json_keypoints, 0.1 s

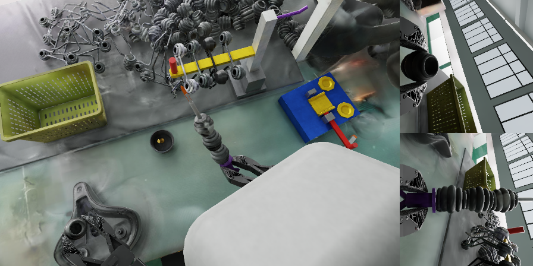R 254 -52 153, 66 67 -35, 61 -74 -27, 23. L 211 353 221, 83 56 -1, 50 -76 -41, 49. Camera 152 58 894, 27 -9 -96, -30 -95 0
{"right": {"points": [175.1, -131.8, 194.6, 240.6, -35.4, 158.8, 267.2, -67.7, 146.9]}, "left": {"points": [111.3, 286.0, 222.0, 228.5, 326.4, 206.8, 193.4, 379.1, 235.3]}}

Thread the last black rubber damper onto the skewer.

{"right": {"points": [175.2, -132.0, 194.6, 247.8, -44.2, 155.5, 260.0, -59.1, 150.0]}, "left": {"points": [127.5, 264.1, 227.9, 237.5, 313.7, 233.9, 223.9, 334.3, 247.6]}}
